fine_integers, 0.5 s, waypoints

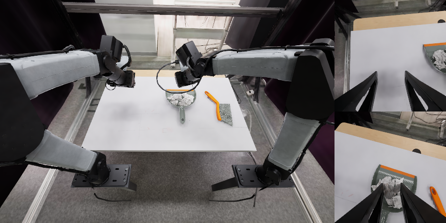R 412 -10 125, 60 19 -78, 32 -95 1, 36. L 376 250 144, 56 -5 -83, -9 -100 0, 57. Camera -83 65 553, 58 -1 -81, 0 -100 1
41244,-1004,12527,-28365,-4766,-10028,3629,37615,25027,14413,29752,-1366,9112,5733

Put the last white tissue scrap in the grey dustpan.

39119,-609,8528,-28396,-4346,-10187,2646,37635,25038,14439,29731,-1384,9153,5832
